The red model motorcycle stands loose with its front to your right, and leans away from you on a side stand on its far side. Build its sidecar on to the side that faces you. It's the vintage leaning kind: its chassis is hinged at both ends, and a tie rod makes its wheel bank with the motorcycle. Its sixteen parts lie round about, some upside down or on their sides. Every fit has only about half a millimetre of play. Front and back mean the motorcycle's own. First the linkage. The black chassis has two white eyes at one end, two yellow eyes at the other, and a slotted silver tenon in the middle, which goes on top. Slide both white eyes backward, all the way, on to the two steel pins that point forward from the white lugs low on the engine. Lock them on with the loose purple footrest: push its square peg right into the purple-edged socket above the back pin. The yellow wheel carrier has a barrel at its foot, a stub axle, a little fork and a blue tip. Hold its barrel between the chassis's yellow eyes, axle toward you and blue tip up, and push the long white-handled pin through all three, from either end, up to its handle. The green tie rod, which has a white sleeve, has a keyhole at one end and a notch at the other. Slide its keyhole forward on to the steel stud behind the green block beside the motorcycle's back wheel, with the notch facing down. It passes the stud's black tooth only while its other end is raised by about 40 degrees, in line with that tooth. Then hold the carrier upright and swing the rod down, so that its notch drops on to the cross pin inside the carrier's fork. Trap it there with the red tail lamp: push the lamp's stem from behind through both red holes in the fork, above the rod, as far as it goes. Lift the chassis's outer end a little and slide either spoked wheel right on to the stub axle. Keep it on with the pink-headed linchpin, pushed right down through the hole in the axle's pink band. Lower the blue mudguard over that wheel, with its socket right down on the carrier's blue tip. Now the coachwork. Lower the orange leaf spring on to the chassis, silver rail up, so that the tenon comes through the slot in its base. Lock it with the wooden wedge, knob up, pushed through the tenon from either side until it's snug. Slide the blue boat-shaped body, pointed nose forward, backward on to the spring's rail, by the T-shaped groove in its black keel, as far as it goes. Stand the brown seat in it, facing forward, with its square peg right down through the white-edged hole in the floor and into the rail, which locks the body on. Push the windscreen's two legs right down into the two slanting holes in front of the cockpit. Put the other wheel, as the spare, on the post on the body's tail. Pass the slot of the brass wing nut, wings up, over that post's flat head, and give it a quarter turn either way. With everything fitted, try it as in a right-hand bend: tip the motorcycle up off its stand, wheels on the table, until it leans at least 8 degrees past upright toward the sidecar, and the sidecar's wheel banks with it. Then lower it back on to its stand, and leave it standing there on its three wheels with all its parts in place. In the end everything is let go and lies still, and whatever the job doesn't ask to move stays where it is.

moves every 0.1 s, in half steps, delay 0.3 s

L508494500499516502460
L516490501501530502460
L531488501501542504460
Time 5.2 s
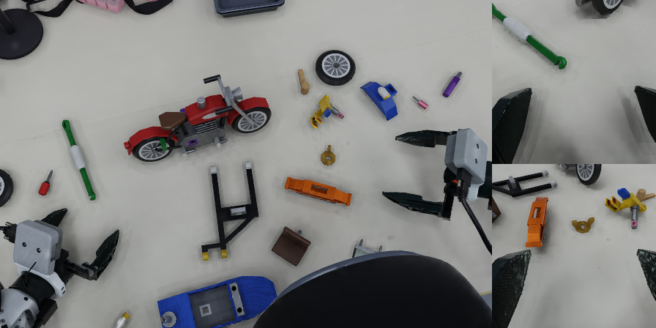C570 R553662307411537528530500595082e592635248 L449671288535545582593493465082e459639214

L544488499501544504474
L561490499498544506487
L571490500499544504500
L580488503501544504500
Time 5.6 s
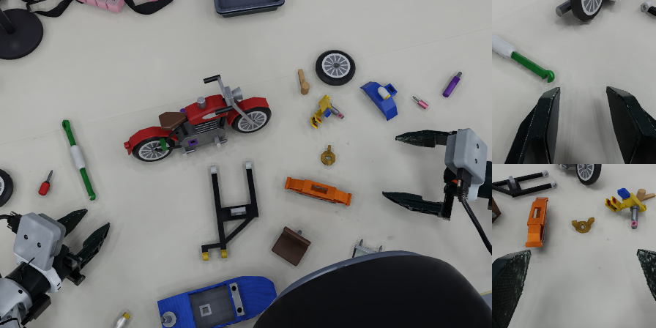C570 R553662307411537528530500595082e592635248 L453669289548545576586495449031e456638217

L584490504501544504500
L560494503501530504500
L561496504499530504500
L570496504499532502500
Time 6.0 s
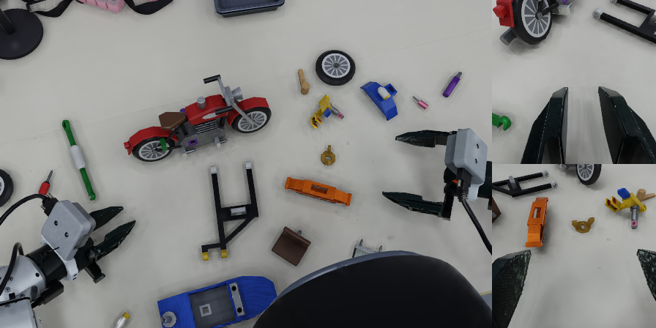C570 R553662307411537528530500595082e592635248 L465667289564546561570497429024e455638221

L560496503499528502500
L562500502499530502500
L564500503499532504500
L555498504501528502500
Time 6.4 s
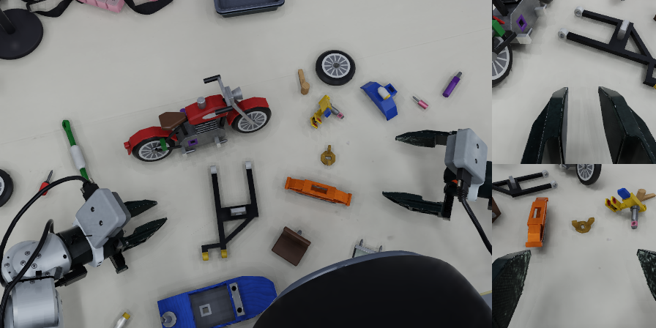C570 R553662307411537528530500595082e592635248 L476666290574547548555499417023e456638225

L548502500499526502500
L541504502499524502500
L539504503501524502500e497492530
L533504502499520502500e496490526
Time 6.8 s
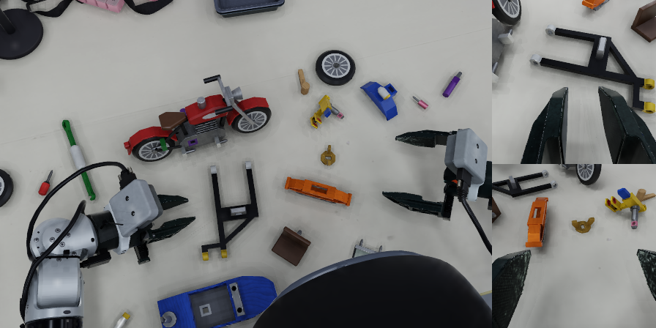C570 R553662307411537528530500595082e592635248 L486666291580548535541499409023e456639229

L521500500500512500500
L518500501500510500500
L518500503500510500500
L520500504502512501500
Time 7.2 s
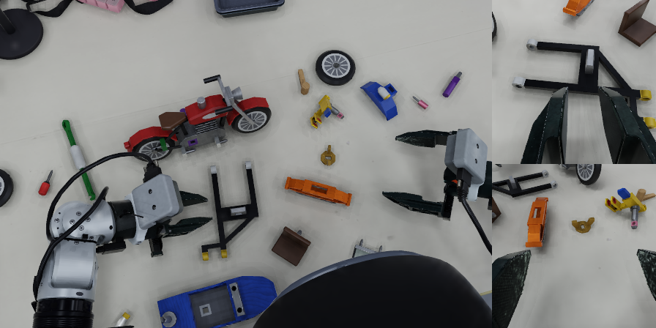C570 R553662307411537528530500595082e592635248 L491667291583550525528500404023e457638234

L518502503502512501500
L518502503502514501500
L516502503500512500500e496490520
L510500503500508500500e494488513
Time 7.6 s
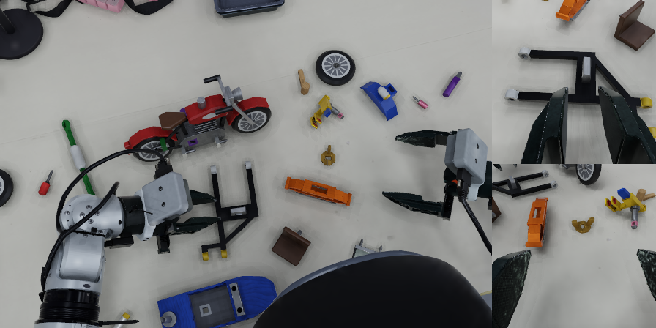C570 R553662307411537528530500595082e592635248 L494668291584550520523500403023e457638236

L506498500
L505496504
L503494505
L501494504
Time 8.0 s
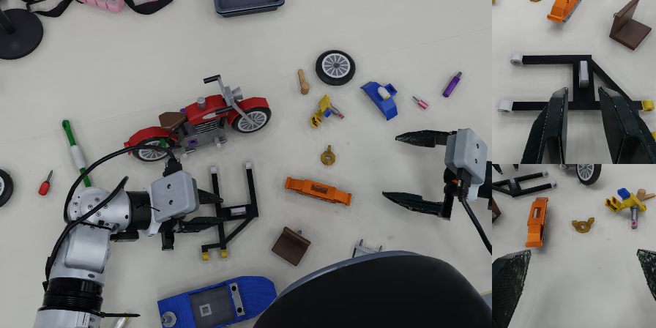C570 R553662307411537528530500595082e592635248 L496669291585551515517500401023e457637239

L501494502
L501496502
hold
hold
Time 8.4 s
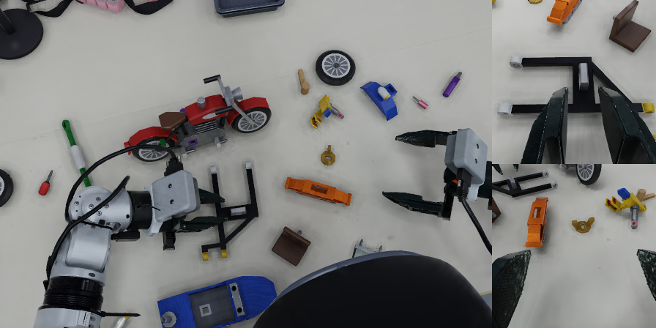C570 R553662307411537528530500595082e592635248 L496668291585550515517500401023e457637239

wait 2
L507506498
L511512497
L517514499
L518516497
